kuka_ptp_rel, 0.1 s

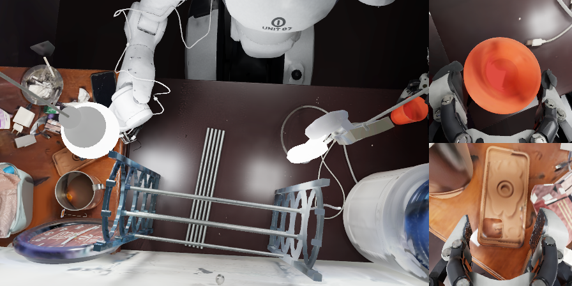R joints -77 -62 98 -110 -100 46 88, 417 -522 62, 38 -64 -67, -80 -59 10, 78. L joints 140 -57 -141 -115 37 -44 -37, 244 477 41, 65 -27 -71, -38 -92 0, 87. Camera 584 -132 1333, -15 -1 -99, -5 100 0

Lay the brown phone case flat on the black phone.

R: PTP_REL {A1 0.42, A2 -1.05, A3 0.60, A4 0.28, A5 -0.67, A6 -0.89, A7 -0.16}
R: GRIP(95.5)
L: PTP_REL {A1 0.13, A2 0.02, A3 0.05, A4 0.05, A5 0.08, A6 0.04, A7 0.36}
L: GRIP(83.1)
